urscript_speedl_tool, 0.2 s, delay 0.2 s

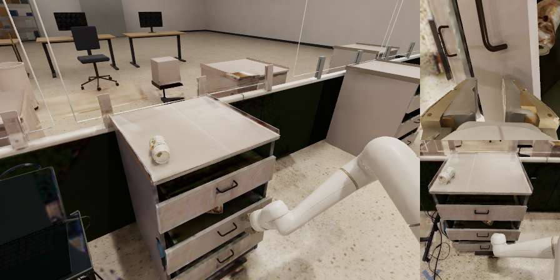R 172 879 726, -42 76 50, -26 -62 74, 32. Camera 1244, 0 50 86, 100 0 0

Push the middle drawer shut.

speedl(in_tool([0.005, 0.017, 0.015, 0.00, 0.00, 0.00]), a=5)
rq_move(205)
